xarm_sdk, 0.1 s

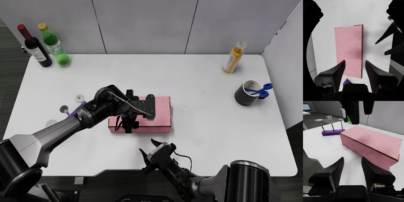R 193 2 80, 68 60 -42, 66 -75 -2, 49. L 286 50 163, 22 -16 -96, -98 -1 -22, 59. Camera -7 -13 853, 45 1 -89, 2 -100 0
right.set_servo_cartesian([193.3, 1.8, 80.1, -177.5, -65.0, 39.0])
right.set_gripper_position(416)
left.set_servo_cartesian([286.3, 49.9, 163.1, -167.0, -9.3, -91.6])
left.set_gripper_position(505)

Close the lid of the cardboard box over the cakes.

finish()
